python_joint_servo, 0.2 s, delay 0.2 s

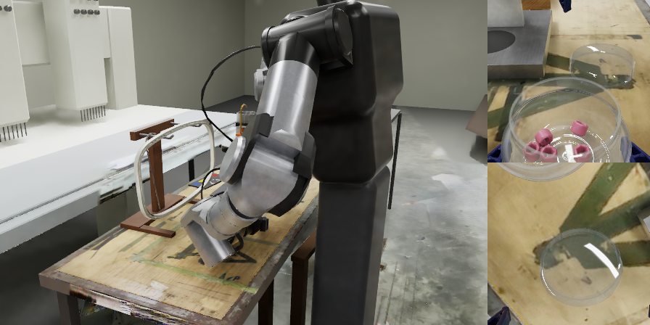R joints -85 -29 90 -128 -69 83 -38, 160 -32 64, 0 1 -100, 94 -35 0, 88. L joints 7 49 -35 -90 -41 -52 40, 180 85 18, 17 -96 -21, -98 -17 0, 72. Camera -344 993 497, 49 -82 -30, -86 -52 0
right.servo_j([-1.480, -0.499, 1.563, -2.233, -1.202, 1.451, -0.670])
right.gripper.move(0.088)
left.servo_j([0.118, 0.855, -0.609, -1.579, -0.707, -0.899, 0.699])
left.gripper.move(0.072)

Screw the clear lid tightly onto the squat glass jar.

right.servo_j([-1.458, -0.487, 1.595, -2.202, -1.162, 1.432, -0.683])
left.gripper.move(0.032)
